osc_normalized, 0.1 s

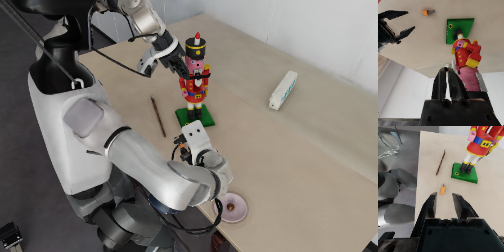R 220 -118 59, 14 86 -49, 99 -8 13, 32. L 280 -16 208, 44 -20 -88, 35 94 -4, 6. Camera -66 -547 624, 40 61 -69, 83 -56 0

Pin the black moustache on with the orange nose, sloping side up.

[-0.002, -0.003, -0.024, 0.003, 0.028, -0.033, 0.20, 0.009, 0.009, 0.003, 0.000, 0.000, 0.000, 1.00]
